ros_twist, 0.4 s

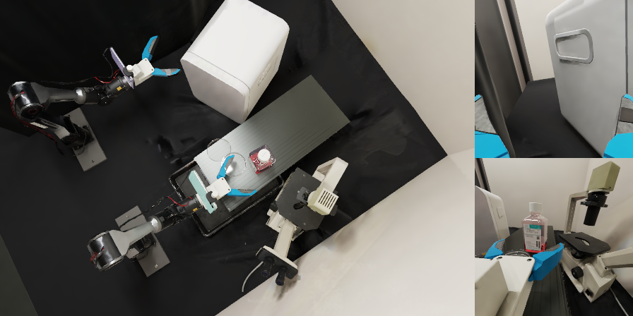R 499 -290 228, 99 -10 -7, -10 -100 0, 139. L 516 264 240, 100 0 2, 0 -98 -17, 141. Camera 399 -381 1291, 9 14 -99, 83 -56 0

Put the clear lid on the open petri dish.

right_twist: {linear: {x: -0.044, y: 0.084, z: 0.011}, angular: {x: -0.15, y: 0.38, z: 0.22}}
right_gripper: {position: 0.130}
left_twist: {linear: {x: 0.000, y: 0.000, z: 0.000}, angular: {x: 0.00, y: 0.00, z: 0.00}}
left_gripper: {position: 0.141}
